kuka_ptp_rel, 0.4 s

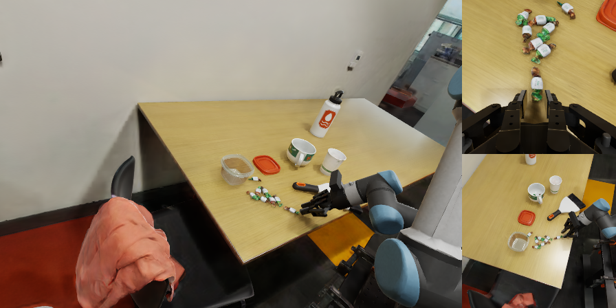R joints -241 -60 148 -185 -56 -77, 410 -170 46, 54 19 -82, 32 -95 -1, 25. Camera 296 644 661, 42 -71 -56, -71 -64 29

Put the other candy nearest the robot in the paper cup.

PTP_REL {A1 0.03, A2 3.14, A3 -0.32, A4 -2.80, A5 0.03, A6 0.05}
